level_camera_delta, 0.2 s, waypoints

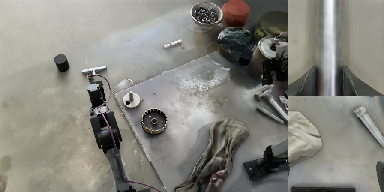R 548 912 625, -13 89 45, 97 2 26, 87. L -257 1208 744, -22 46 86, 97 4 22, 25. Camera 1219, 0 86 51, 100 0 0

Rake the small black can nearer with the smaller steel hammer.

R500500500 L498472546509497501475
